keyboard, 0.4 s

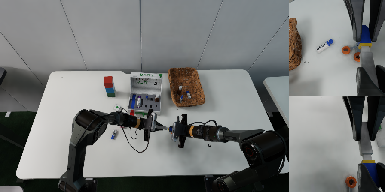R 153 865 361, -58 73 37, 17 -34 92, 16. L 92 877 376, 86 51 3, -17 34 -93, 16. Camera 963, 1 84 55, 100 -1 0

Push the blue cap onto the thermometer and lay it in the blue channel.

R> a4 f1 w1 x16 L> d3 s1 x15
